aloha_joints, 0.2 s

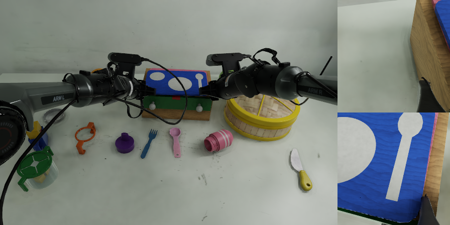R joints 19 122 -90 -18 18 24, 548 -134 118, 71 14 -69, 18 -98 -1, 29. L joints -22 122 -89 48 13 -54, 561 109 118, 78 -14 -61, -18 -98 -1, 29. Camera 12 19 520, 74 -1 -67, -1 -100 1
[-0.379, 2.126, -1.559, 0.838, 0.226, -0.942, 0.29, 0.324, 2.121, -1.566, -0.322, 0.319, 0.411, 0.29]

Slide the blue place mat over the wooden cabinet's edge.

[-0.384, 2.122, -1.545, 0.782, 0.211, -0.882, 0.30, 0.332, 2.116, -1.551, -0.311, 0.310, 0.392, 0.30]
